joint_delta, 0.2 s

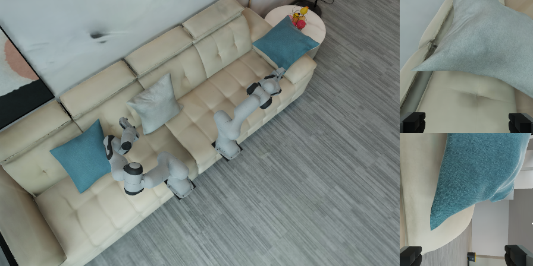R joints 84 -63 -156 -76 -160 134 101, 144 -1081 533, -11 -98 -14, -2 -14 99, 78. L joints -78 -53 103 -137 119 190 63, 501 289 702, 74 -48 -47, -61 -17 -78, 78. Camera -700 583 2792, 34 -28 -90, -64 -77 0

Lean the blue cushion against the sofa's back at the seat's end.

R545374509713514565438500
